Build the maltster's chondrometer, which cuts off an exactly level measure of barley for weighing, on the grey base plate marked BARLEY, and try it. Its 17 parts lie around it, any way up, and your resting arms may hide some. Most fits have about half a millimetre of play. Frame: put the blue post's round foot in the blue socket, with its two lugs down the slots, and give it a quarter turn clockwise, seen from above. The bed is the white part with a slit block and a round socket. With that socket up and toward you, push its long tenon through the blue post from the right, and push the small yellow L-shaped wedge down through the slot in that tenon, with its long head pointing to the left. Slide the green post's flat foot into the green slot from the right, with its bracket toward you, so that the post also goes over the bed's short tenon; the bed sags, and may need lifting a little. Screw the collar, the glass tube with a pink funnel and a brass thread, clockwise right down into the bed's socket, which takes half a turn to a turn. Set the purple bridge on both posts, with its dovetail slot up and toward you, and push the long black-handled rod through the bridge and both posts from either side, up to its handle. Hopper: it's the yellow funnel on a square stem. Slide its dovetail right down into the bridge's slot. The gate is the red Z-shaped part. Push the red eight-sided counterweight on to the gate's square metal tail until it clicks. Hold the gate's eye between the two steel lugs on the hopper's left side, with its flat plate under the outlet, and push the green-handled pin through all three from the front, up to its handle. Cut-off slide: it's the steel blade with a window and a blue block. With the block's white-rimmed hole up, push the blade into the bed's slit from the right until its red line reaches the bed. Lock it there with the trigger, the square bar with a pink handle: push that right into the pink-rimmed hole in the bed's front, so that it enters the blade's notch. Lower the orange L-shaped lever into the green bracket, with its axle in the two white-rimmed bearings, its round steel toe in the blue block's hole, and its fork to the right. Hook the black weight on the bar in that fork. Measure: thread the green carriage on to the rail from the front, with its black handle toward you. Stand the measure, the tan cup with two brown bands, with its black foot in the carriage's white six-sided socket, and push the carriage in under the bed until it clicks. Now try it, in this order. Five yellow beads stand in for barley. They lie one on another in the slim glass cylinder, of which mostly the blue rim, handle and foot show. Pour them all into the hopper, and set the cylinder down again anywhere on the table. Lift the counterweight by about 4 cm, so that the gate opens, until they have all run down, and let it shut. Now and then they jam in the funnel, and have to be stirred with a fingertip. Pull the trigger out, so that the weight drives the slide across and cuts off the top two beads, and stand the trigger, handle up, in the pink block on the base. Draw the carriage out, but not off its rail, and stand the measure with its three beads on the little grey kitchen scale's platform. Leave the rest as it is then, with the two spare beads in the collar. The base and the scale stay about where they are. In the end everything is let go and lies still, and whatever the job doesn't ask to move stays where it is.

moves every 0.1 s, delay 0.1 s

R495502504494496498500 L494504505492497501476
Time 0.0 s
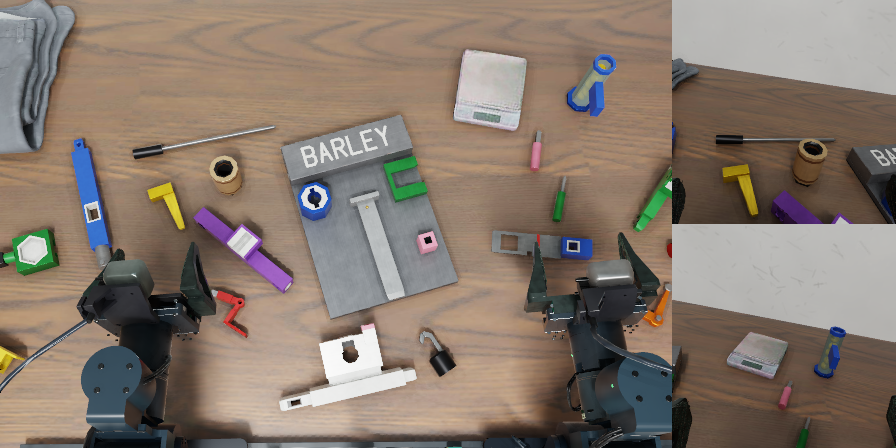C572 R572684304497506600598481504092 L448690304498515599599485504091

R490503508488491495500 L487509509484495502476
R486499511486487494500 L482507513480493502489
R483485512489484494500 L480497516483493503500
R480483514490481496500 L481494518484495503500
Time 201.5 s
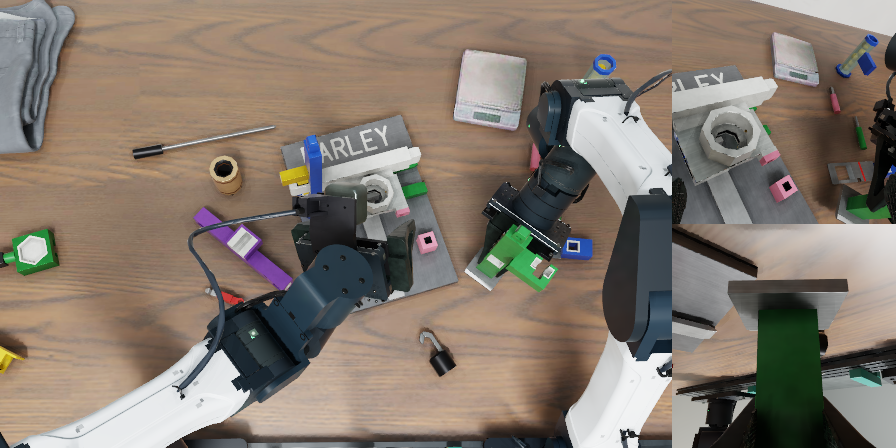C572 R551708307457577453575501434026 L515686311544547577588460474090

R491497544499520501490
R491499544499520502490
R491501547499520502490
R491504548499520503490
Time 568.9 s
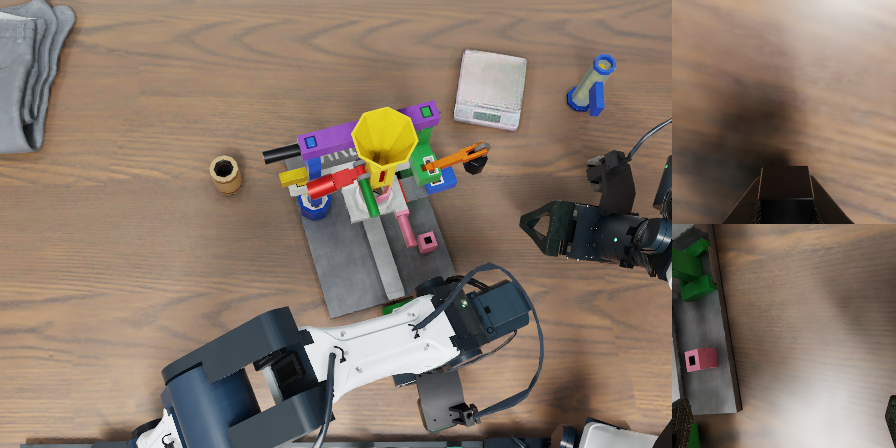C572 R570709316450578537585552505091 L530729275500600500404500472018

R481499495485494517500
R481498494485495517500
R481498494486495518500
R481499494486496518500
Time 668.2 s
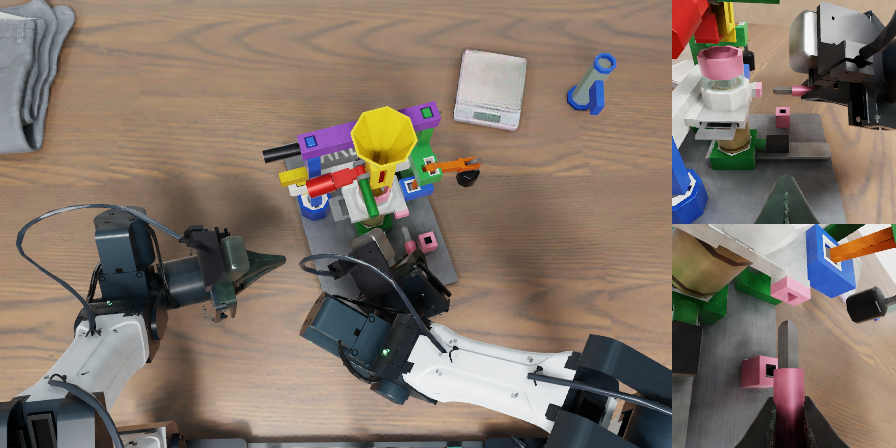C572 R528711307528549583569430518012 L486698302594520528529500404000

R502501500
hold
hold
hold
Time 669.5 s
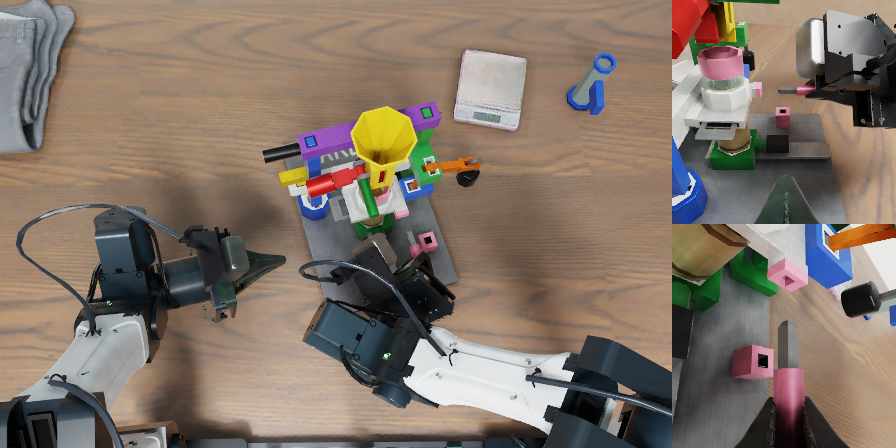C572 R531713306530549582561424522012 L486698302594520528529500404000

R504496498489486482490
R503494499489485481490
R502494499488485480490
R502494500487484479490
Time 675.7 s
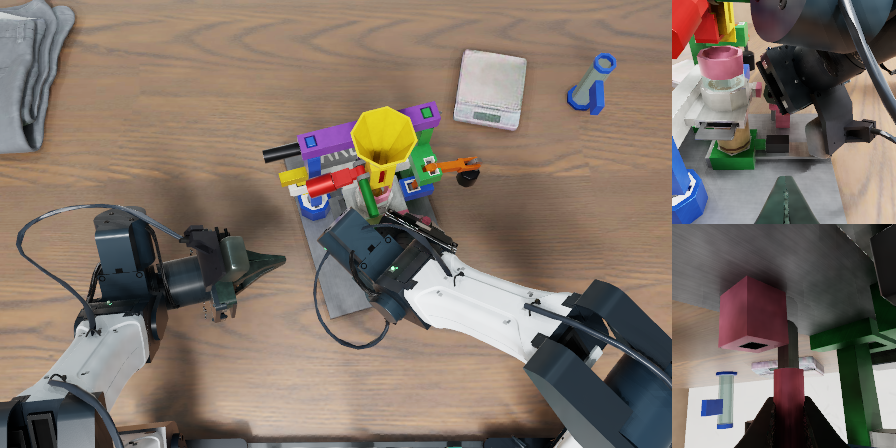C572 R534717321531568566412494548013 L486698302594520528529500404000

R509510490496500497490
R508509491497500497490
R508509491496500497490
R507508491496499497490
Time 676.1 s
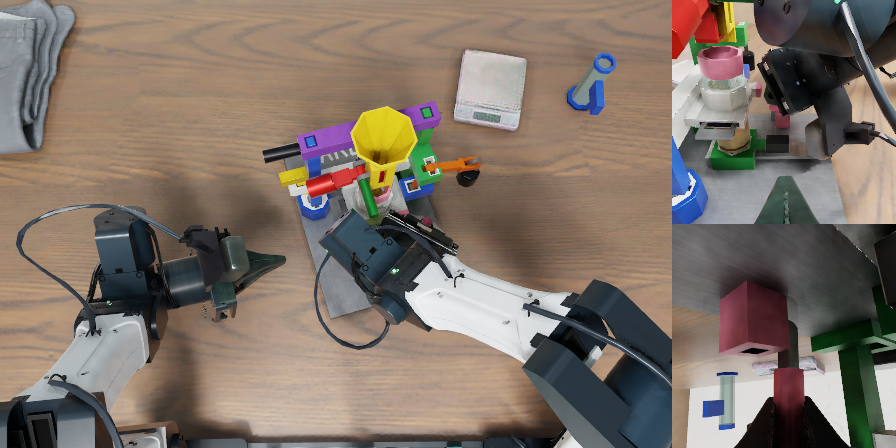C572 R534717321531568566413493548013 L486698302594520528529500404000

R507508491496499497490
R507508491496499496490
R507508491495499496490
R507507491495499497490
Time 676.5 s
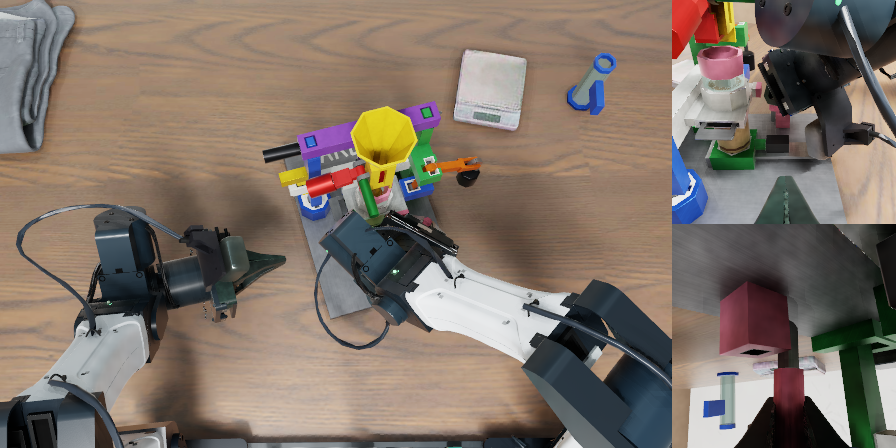C572 R534718321531568567413493548013 L486698302594520528529500404000

R507507491495499497490
R507507491495499496490
R507507491495499497490
R507507491496499497490
R507507491496499496490
R504501497498500498490
R501494503501500500490
R500490502502499500490
R499485501503497501490
R500481500503497501490
R501477499503498500490
R502480498501498499490
R503484496499499498490
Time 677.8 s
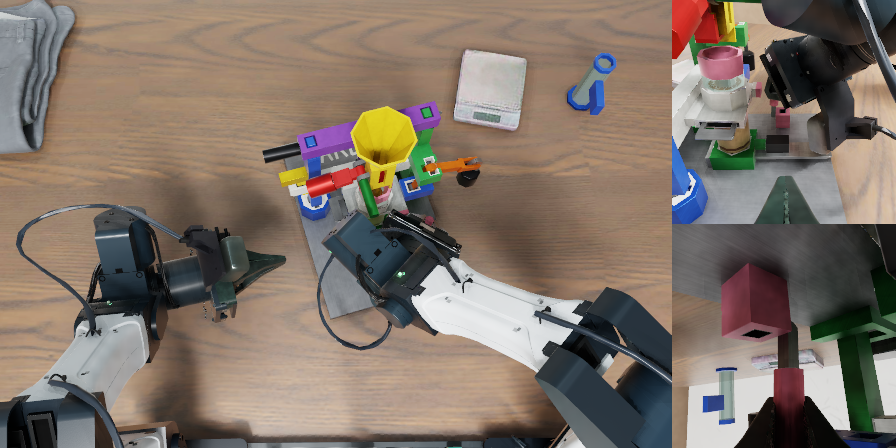C572 R535715321530567568412491547013 L486698302594520528529500404000

R504488495497499497490
R503492494496498497490
R497494499498498500490
R496496500
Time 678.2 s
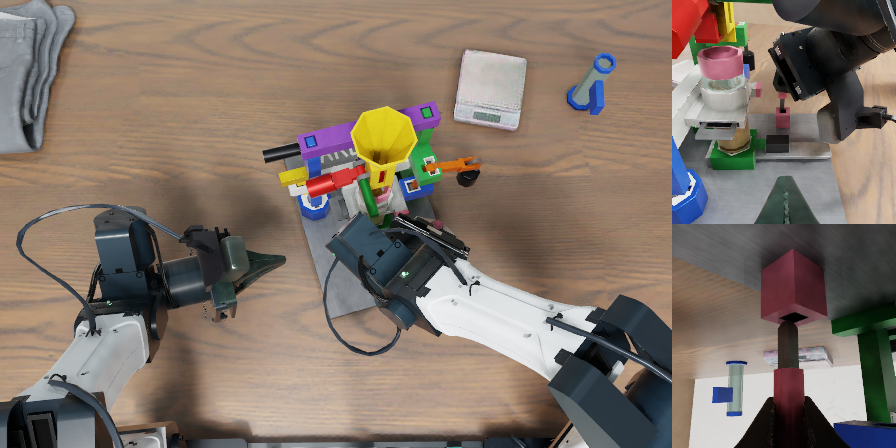C572 R538714318534568565412498548013 L486698302594520528529500404000

R495497501
R494498501
R494498501
R494498501
R495498501
R495498501
R495498501
R495498501
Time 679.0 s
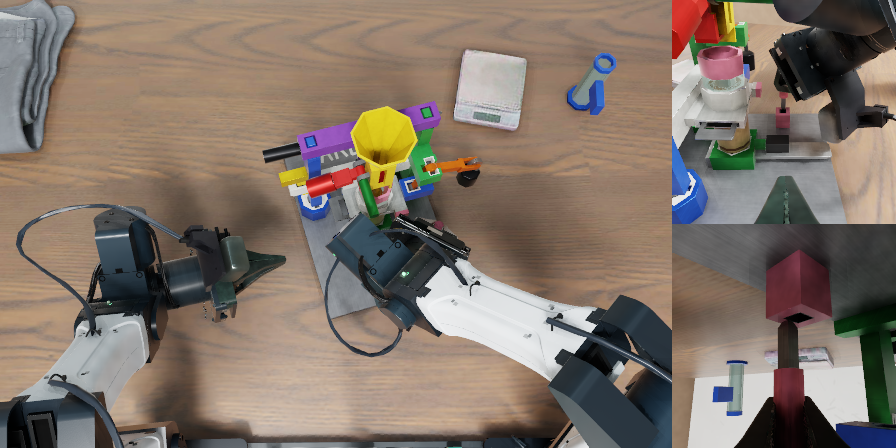C572 R538714318534568565412499547013 L486698302594520528529500404000

R496498501
R496498501
R496498501
R497498501
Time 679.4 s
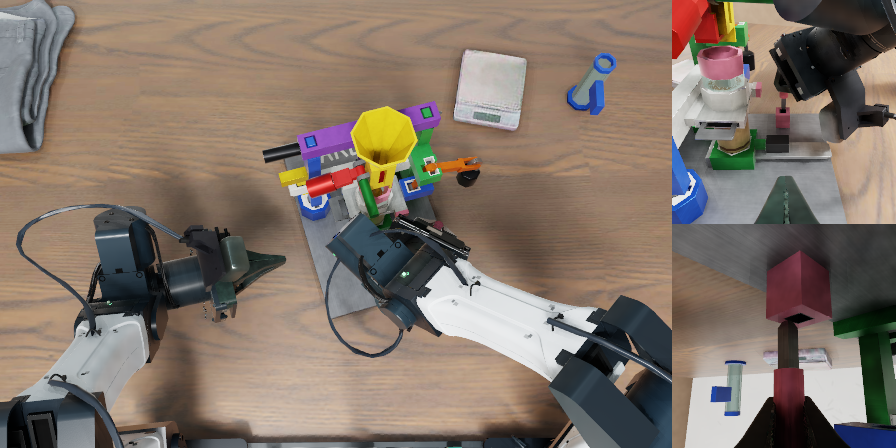C572 R538714318534568565411500546013 L486698302594520528529500404000

R497498501
R498498501
R498498502
R498498502
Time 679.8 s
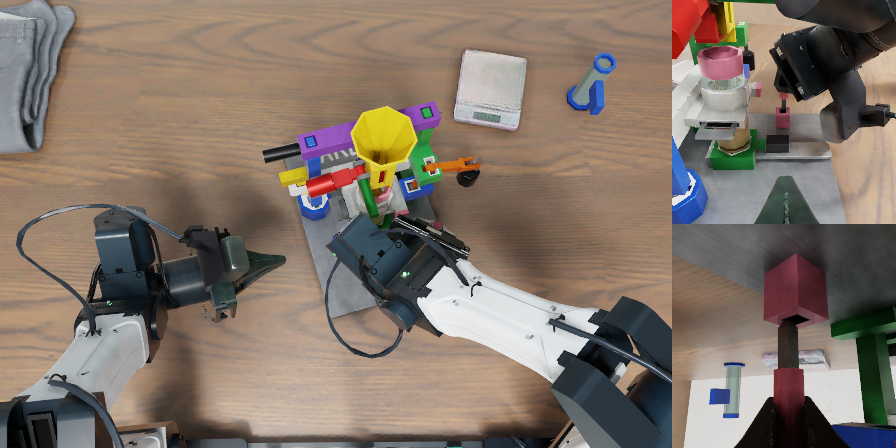C572 R537714318532569564411499546013 L486698302594520528529500404000

R498498502
R498498502
R498498502
R499498502
R500497502
R502497502
R502497502
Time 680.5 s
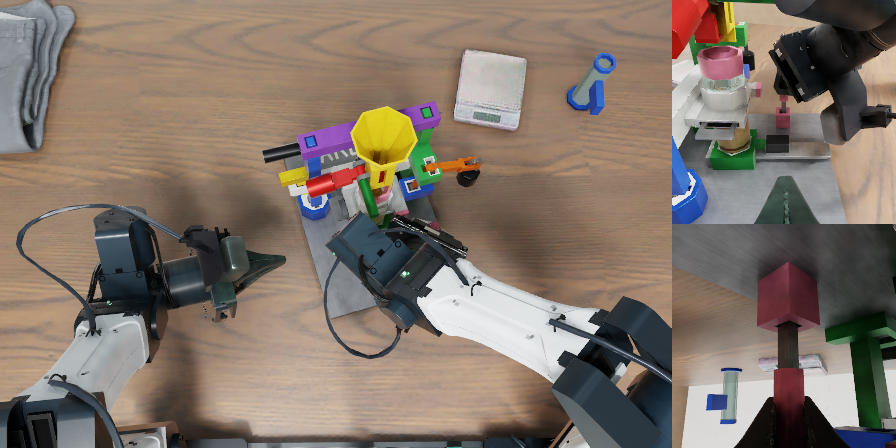C572 R536714318531570564411498546013 L486698302594520528529500404000

R502499502501502499490
R503502501
R502504502
R503508501500502498490
R504508500
R503506501
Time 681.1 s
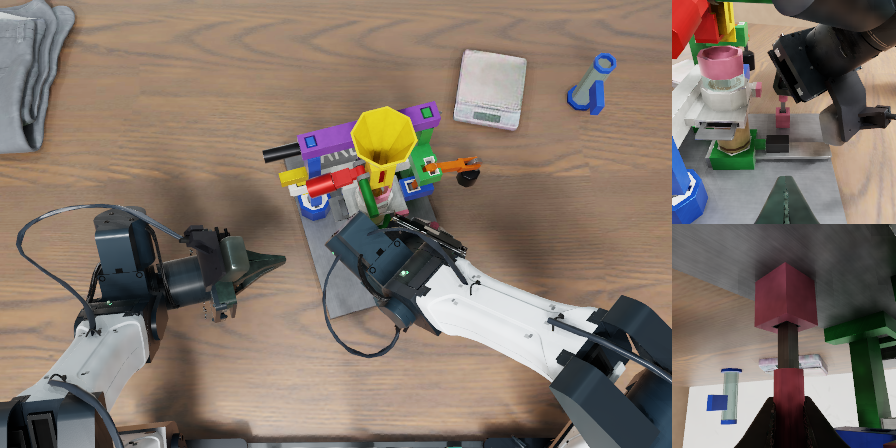C572 R536715318532570564411498546013 L486698302594520528529500404000

R503505501
R503505501
R503505501
R503505501
R502504500
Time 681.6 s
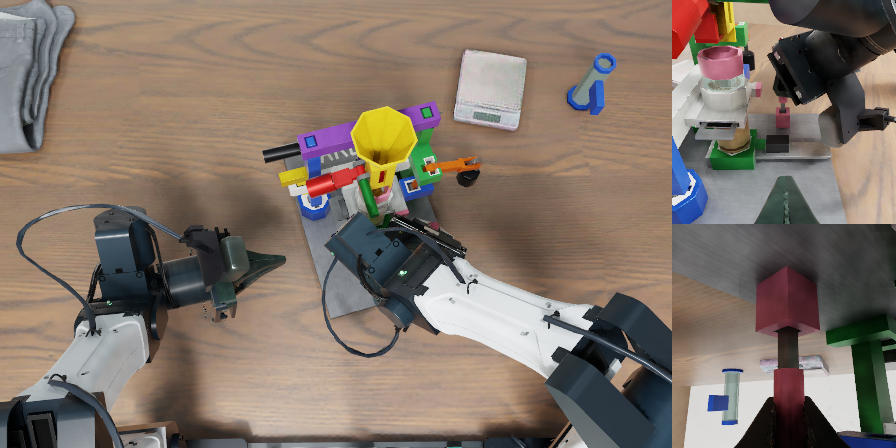C572 R536715318532570564412498547013 L486698302594520528529500404000

R502501500
R502500500
R502500500
hold
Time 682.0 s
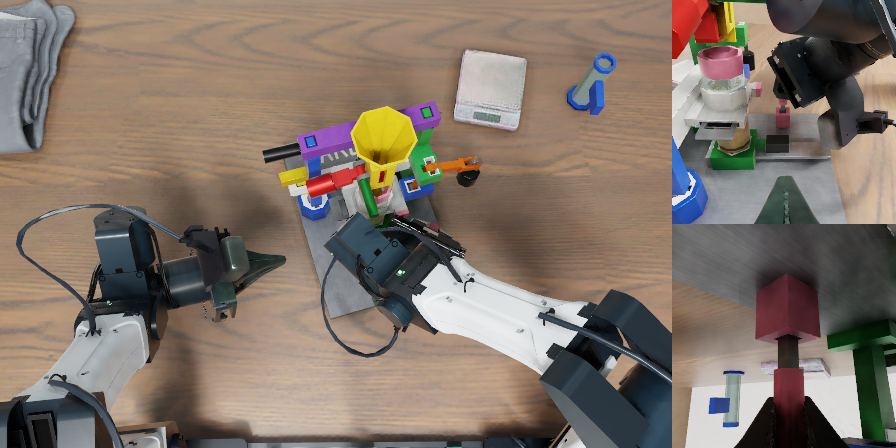C572 R537716318533570564412498547013 L486698302594520528529500404000

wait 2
R501503500
R501506500499500499490
R501506499
R501507499
R501508499
R502509498499500500490
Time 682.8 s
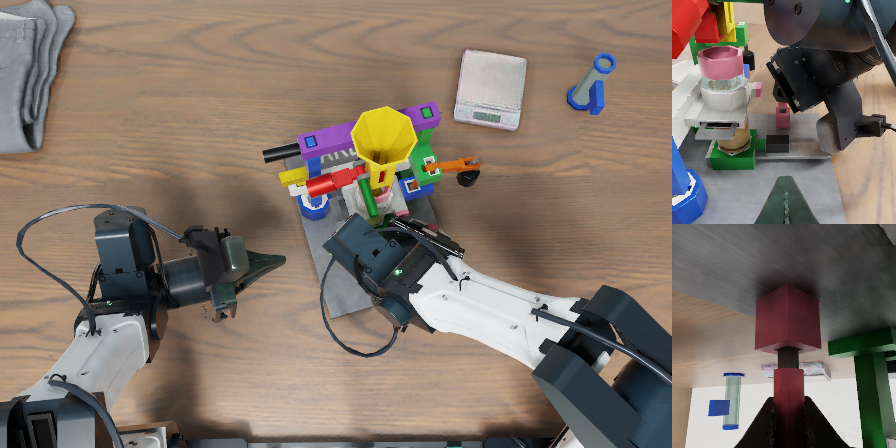C572 R536718318533570563412500547013 L486698302594520528529500404000

R502508498
R501509498
R501508497
R501506498
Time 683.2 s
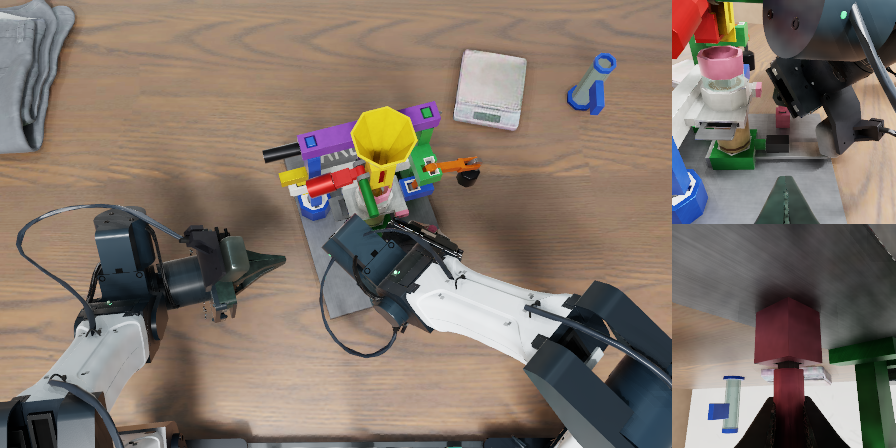C572 R536719318534570563412500547013 L486698302594520528529500404000

R501504498
R501504498
R501504498
R501504497
R501503498
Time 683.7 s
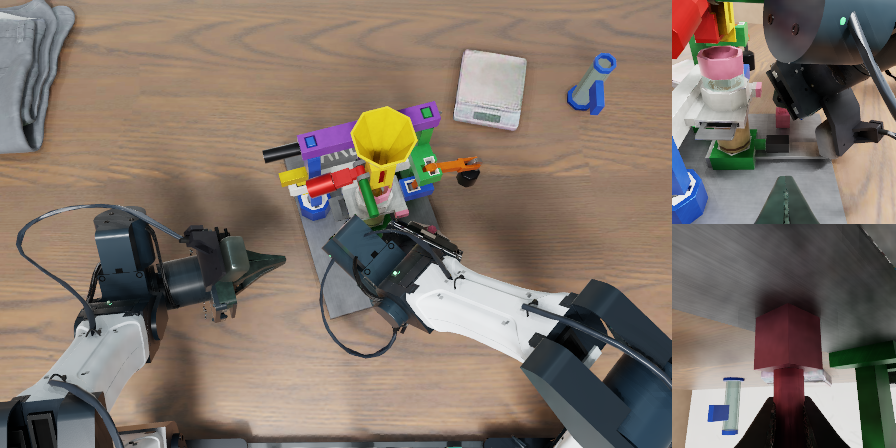C572 R536719318533570563412500547013 L486698302594520528529500404000

R501503498
R501503497
R501503497
R501503497
R501503497
R501503497
R500502498
R499501498500500500490
R499501498500500500514
R499501499500500500514
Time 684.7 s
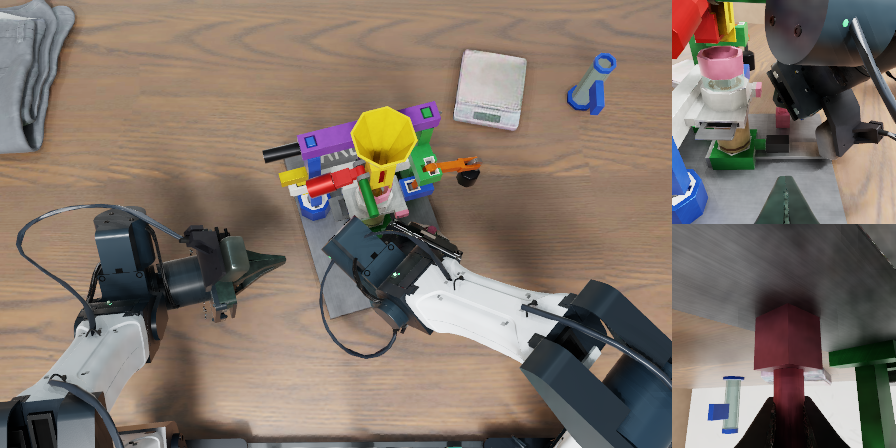C572 R536719318533570564412499547014 L486698302594520528529500404000

R500501499500500500511
R501501498
R502501498
R502501498
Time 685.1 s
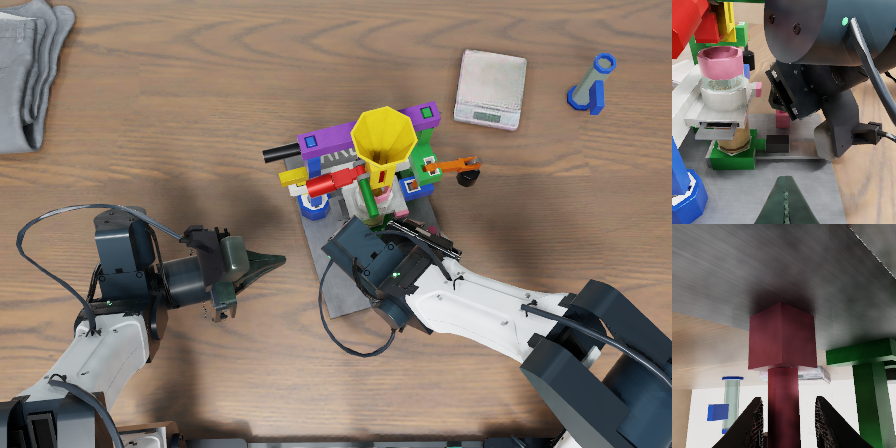C572 R536719319533569564412498547025 L486698302594520528529500404000

R500497494
R498493490
R492482482
R485471478
R484470487503501504500
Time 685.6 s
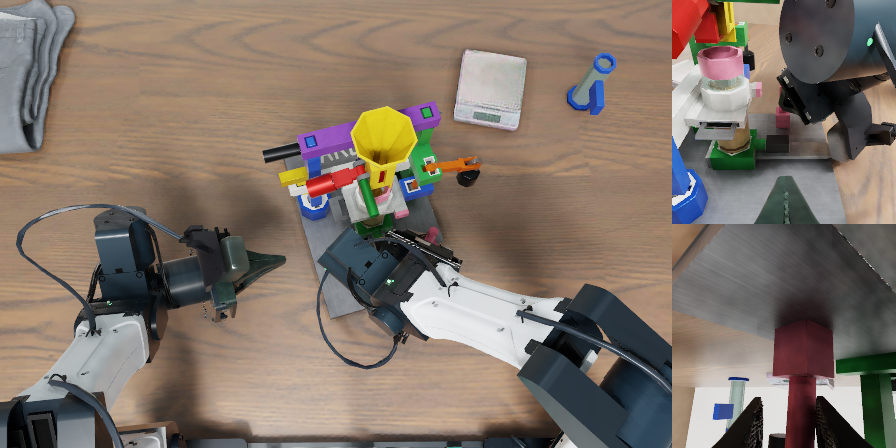C572 R536719312537571561411507546025 L486698302594520528529500404000

R486476500506502507500
R490482507506502507500
R492484505504501505500
R492484505504500505500
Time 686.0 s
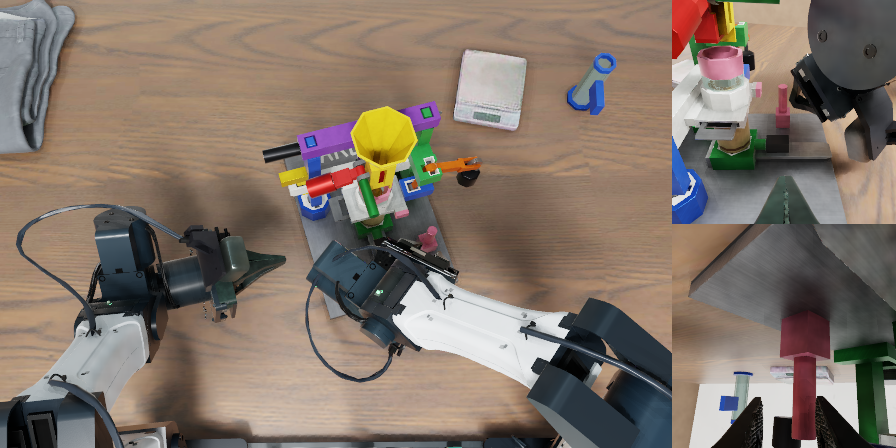C572 R535716311536570561412504547025 L486698302594520528529500404000

R492484505504500505500
R493487504503500504500
R495492503
R498497500
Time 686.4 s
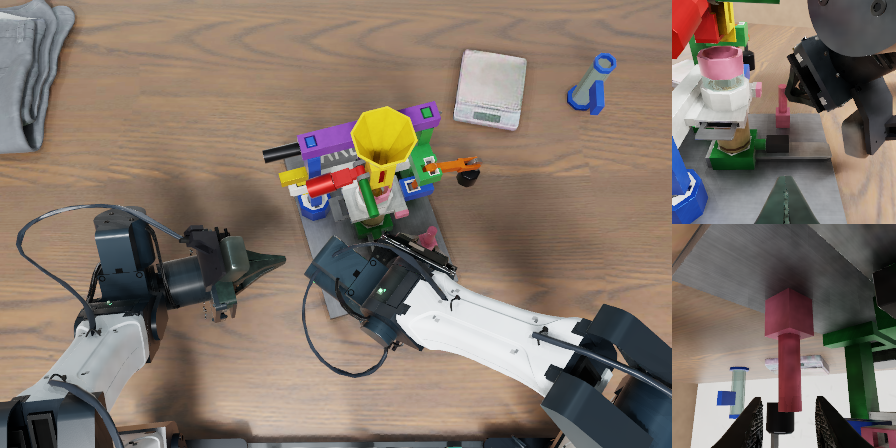C572 R533713312534570563412499548025 L486698302594520528529500404000

hold
hold
hold
hold
R498501496503504507511
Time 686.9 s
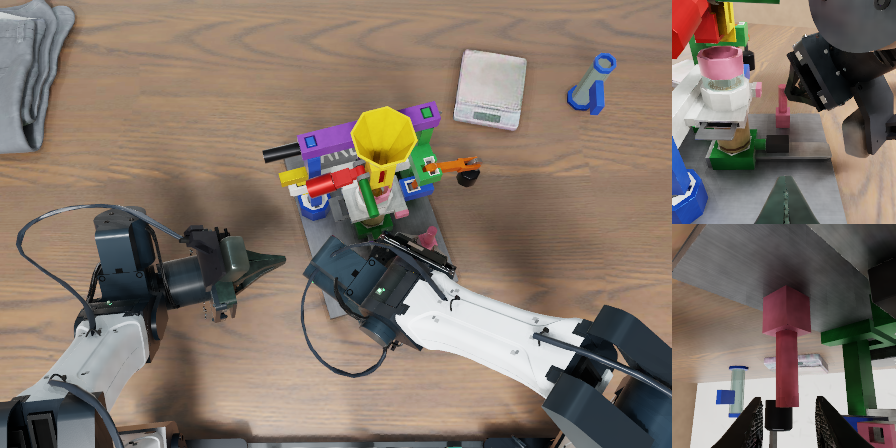C572 R533713312534570563412499548025 L486698302594520528529500404000

R497502492505507513511
R497503489506511518505
R499508486505512520500
R500511486504514521500
